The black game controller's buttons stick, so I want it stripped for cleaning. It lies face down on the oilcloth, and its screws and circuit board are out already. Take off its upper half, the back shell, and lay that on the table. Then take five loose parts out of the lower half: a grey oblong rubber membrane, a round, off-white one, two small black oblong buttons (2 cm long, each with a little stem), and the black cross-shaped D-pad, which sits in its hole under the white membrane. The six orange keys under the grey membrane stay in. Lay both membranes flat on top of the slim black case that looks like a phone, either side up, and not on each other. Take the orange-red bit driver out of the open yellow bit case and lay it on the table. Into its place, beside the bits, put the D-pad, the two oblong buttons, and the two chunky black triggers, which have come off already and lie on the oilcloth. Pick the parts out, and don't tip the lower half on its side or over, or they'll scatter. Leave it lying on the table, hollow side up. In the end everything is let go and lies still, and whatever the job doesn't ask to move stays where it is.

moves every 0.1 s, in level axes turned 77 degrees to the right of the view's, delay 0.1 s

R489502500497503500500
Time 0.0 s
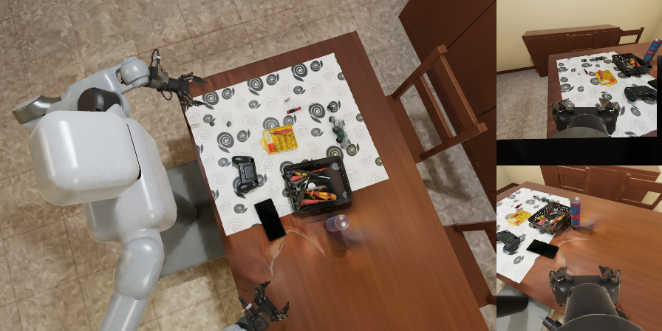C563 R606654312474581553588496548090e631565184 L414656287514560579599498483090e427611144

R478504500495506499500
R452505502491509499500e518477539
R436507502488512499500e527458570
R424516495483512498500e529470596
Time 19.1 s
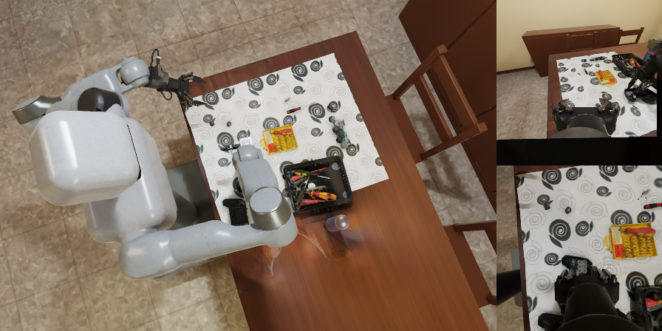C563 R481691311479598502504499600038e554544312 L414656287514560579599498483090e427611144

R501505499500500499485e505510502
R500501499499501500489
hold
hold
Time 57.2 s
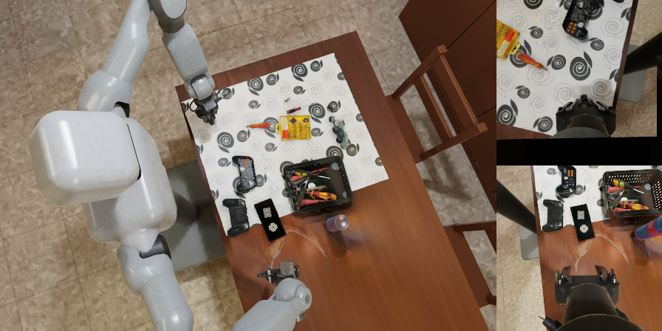C563 R589668317479598501504500600070e626525258 L430687285514599504534499406018e390532270

L506476531501490500500e493491486
L512489550501484499500
L513498565501481500500
L512500569501480500500
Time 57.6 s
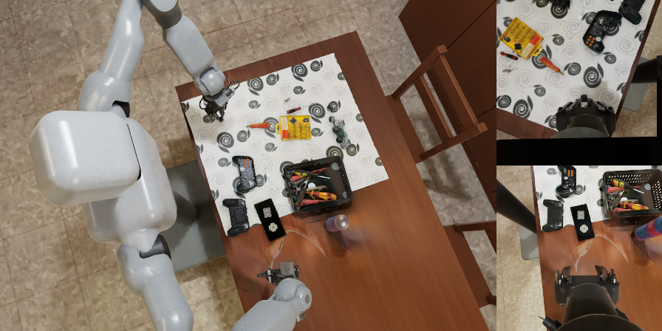C563 R589668317479598501504500600070e626525258 L433681297513599506550499413018e390529268

L512501571502480500500
L511501573502480501500
L512501572501479501500e530513532
L512501572501479500500e534513532
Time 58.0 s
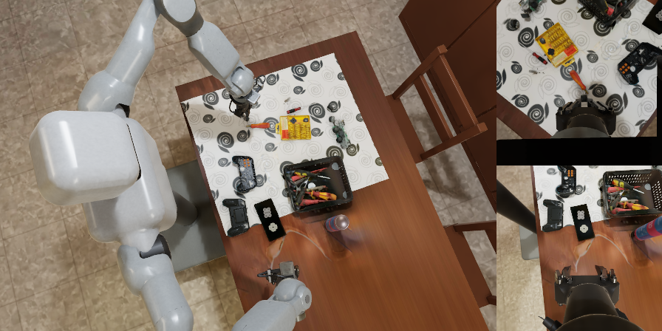C563 R589668317479598501504500600070e626525258 L438681324510599510573499432018e397536278

L510501573501480501500
L508501572501479501500
L510500572502479501500
L510500572502479501500
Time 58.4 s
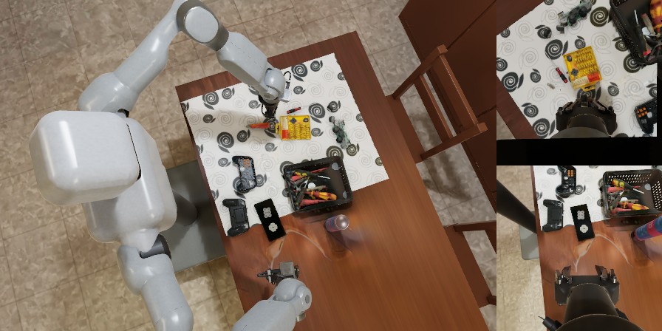C563 R589668317479598501504500600070e626525258 L444682354506599512592499461018e413543291

L509501562502482500500e545520524
L506502553502485500500
L497510535501491502500
L494518523501495503500
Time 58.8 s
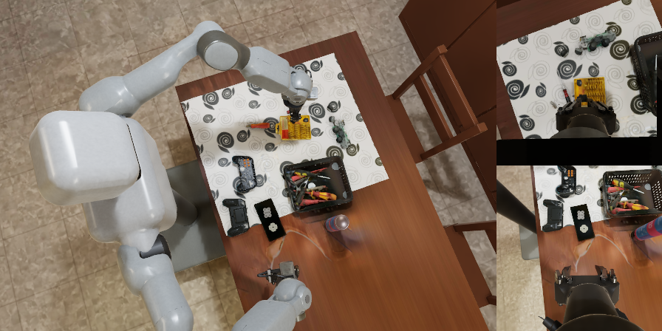C563 R589668317479598501504500600070e626525258 L449683372505599514598498479018e428550299

L493523508
L496523502
L497518501e492519501
L498515501e491517500
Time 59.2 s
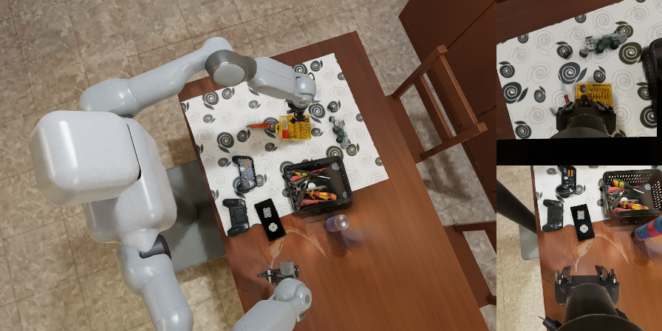C563 R589668317479598501504500600070e626525258 L448691376502599514598500483018e435557302

L500507501
L500504499
hold
hold
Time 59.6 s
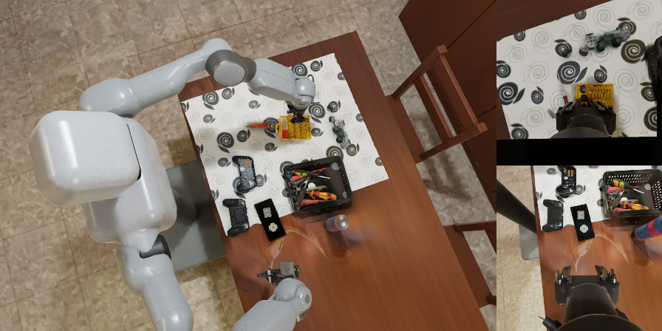C563 R589668317479598501504500600070e626525258 L448694376503599515598500483018e434561302

L497500500
L496500501
L496500501
L497501500
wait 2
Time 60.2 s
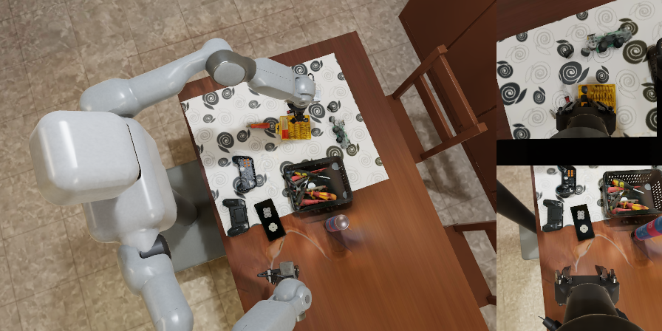C563 R589668317479598501504500600070e626525258 L447693376502599515599500483018e434561302

hold
hold
L500500499500501500514
L500500500500500500507
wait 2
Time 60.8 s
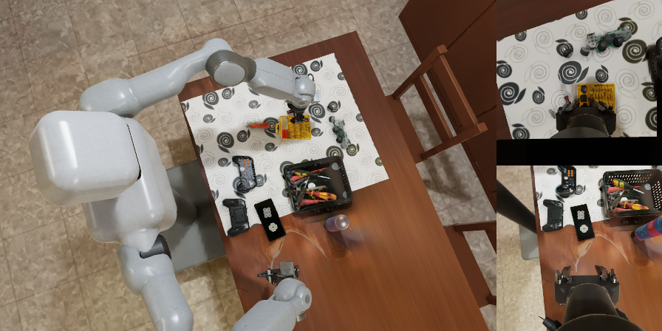C563 R589668317479598501504500600070e626525258 L447694376503599515598500483026e434561302

hold
hold
L500489500
L500478500
L502470496500504500489
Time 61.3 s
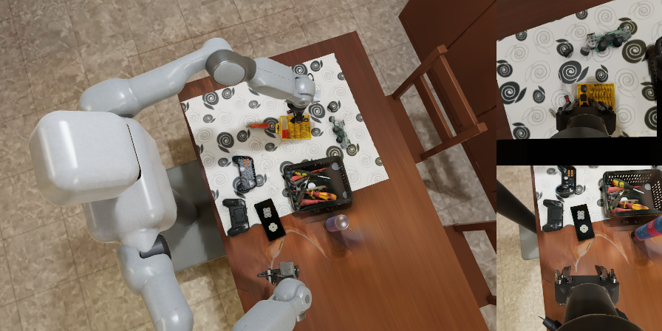C563 R589668317479598501504500600070e626525258 L447692376503599514599500483025e434559301

L504471490499507500489
L512484472496517499492
L517494460494527499500
L521502450493532499500
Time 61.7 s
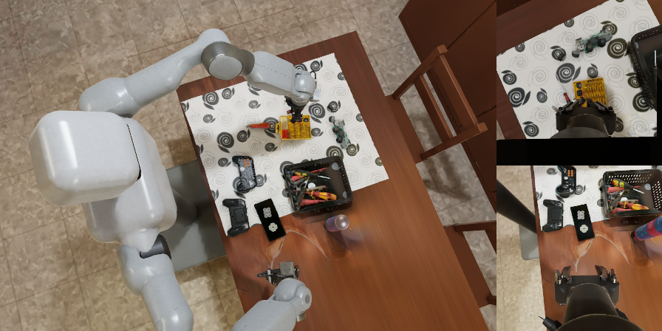C563 R589668317479598501504500600070e626525258 L450682370505599511594499465015e434548300

L523503448493533499500e494487495
L523503448493533499500e493490496
L527502449493533497500
L527502448493533498500
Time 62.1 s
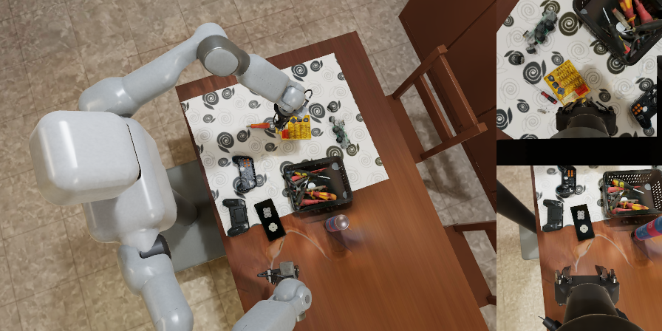C563 R589668317479598501504500600070e626525258 L459684348509600497562492422015e433542298

L525502448493533499500e501494498
L522503448493533499500e495499499
L526502449493533497500
L527502447493534498500
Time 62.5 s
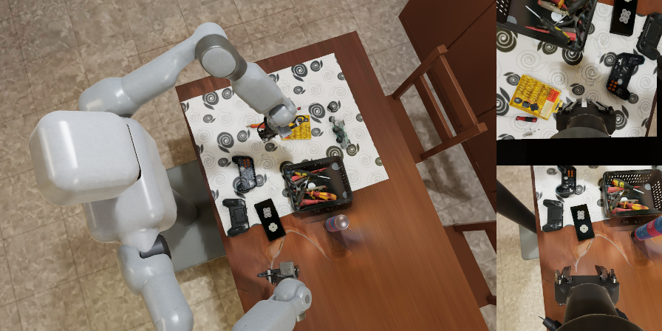C563 R589668317479598501504500600070e626525258 L468685329506599485518484403015e435540298

L524502448493534499500e502504502
L521501452493530499500e492511502
L522502456493525498500
L517501468496519498500
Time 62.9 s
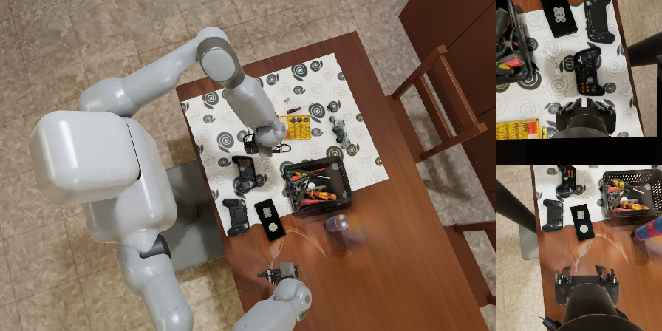C563 R589668317479598501504500600070e626525258 L476686312498597476475476406015e437542299

L511501478497513499500e493511502
L504500490499506500500e486511501
L505500494
L502499498
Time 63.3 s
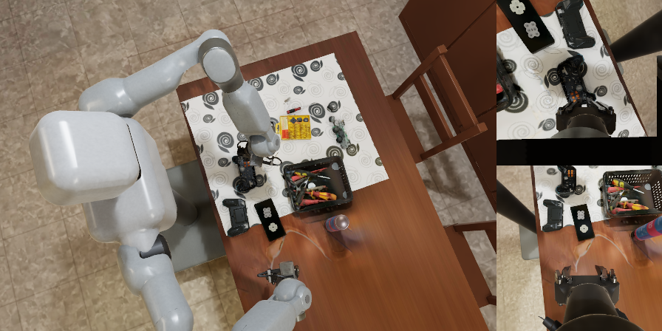C563 R589668317479598501504500600070e626525258 L479686306495597474465474410015e437544299

hold
hold
L500505498500501500500
L498512496500503500500
L498515495e485523503
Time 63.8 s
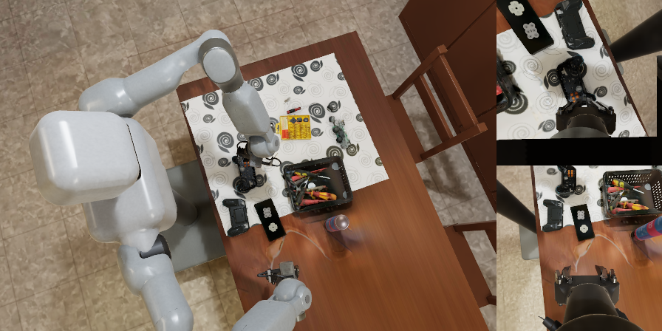C563 R589668317479598501504500600070e626525258 L479687306495597475463475410015e436545300

L498514495e480526502
L502507496
L503502498
hold
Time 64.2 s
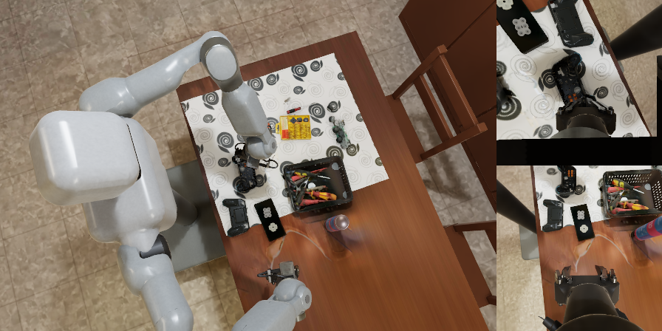C563 R589668317479598501504500600070e626525258 L479692304495597475462474411015e432552300

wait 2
L500501501
L500502500
L500502499
L499502499e488512499
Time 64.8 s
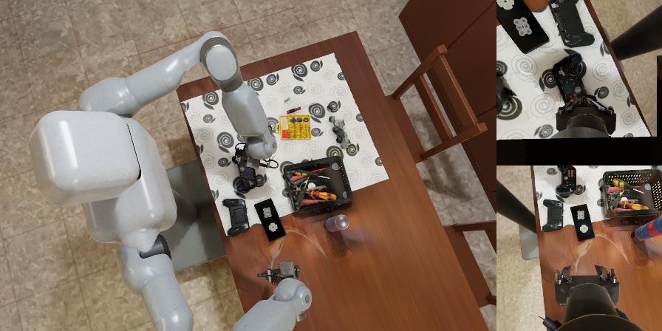C563 R589668317479598501504500600070e626525258 L479692304495597475462475411015e432553300

L499503499e486514499
L502503497
L502503499
L500503500
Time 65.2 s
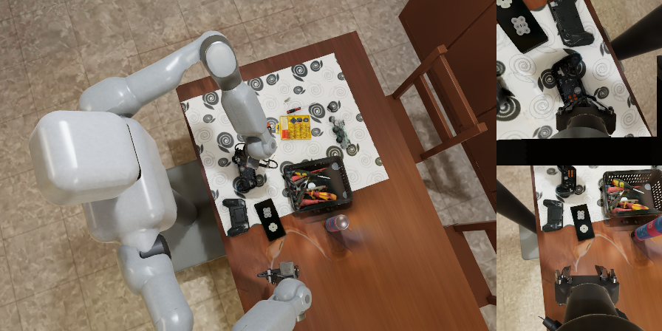C563 R589668317479598501504500600070e626525258 L478693304495597475462475411015e429556300

L500502500500500500493
L500500500500500500493
hold
hold
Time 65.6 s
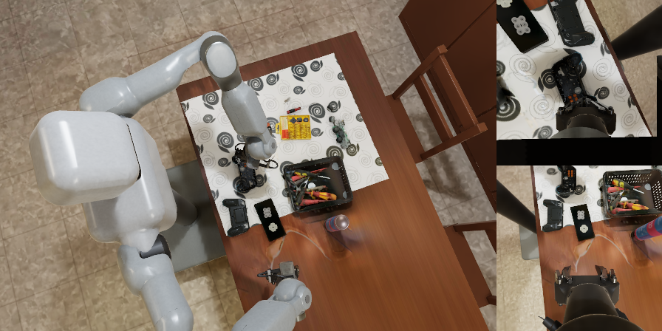C563 R589668317479598501504500600070e626525258 L479693304495597475462474411010e428556300

hold
L500488500
L500476500
L498468507501497500500
L497467511501494500500e481484492
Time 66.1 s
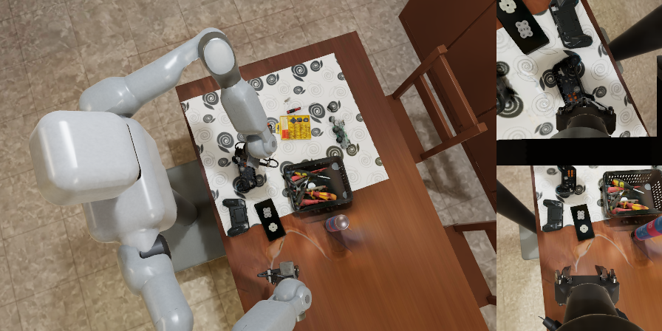C563 R589668317479598501504500600070e626525258 L478686305495597475464475410010e426552299

L491479528503482500500e474497491
L488492541506470500500
L481500552507465501500
L482501553506465500500
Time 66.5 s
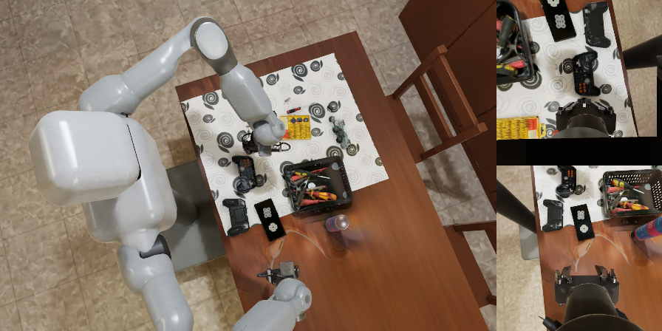C563 R589668317479598501504500600070e626525258 L474680316501598479492479403010e419550296

L481501555507464500500
L480501556507464501500e520478504
L475501557507465503500e527478506
L473500559508465504500
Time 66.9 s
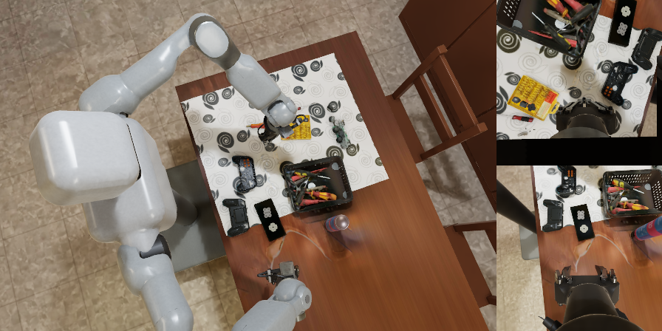C563 R589668317479598501504500600070e626525258 L468681336510599489542486410010e419548296

L473501557508465503500
L475501556507465503500e525498507
L475501555506465503500e530501508
L474500557507466503500
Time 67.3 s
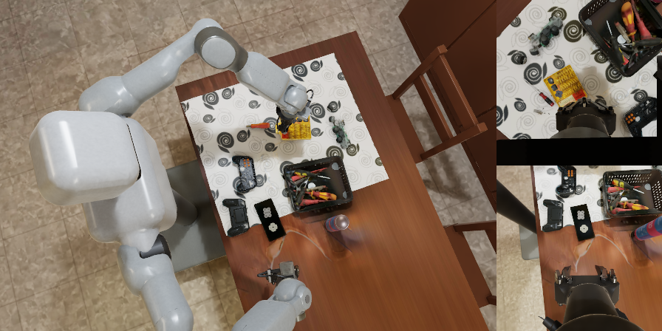C563 R589668317479598501504500600070e626525258 L460681358509599503582494442010e428546298

L476502548507470503500
L480503538506475503500
L488511524503485501500
L491518516501493501500
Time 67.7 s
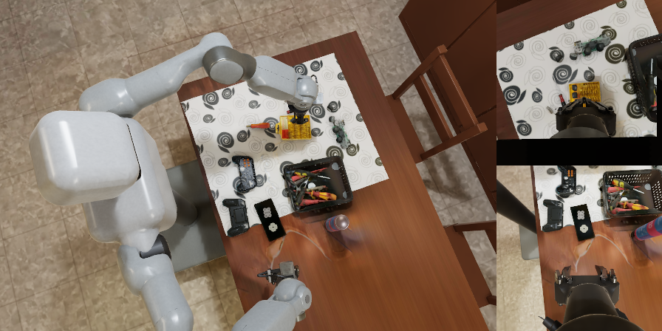C563 R589668317479598501504500600070e626525258 L453682375504599514598499479010e438550301

L494523507
L495522503e493523502
L497518501e486519500
L500515501e489516500
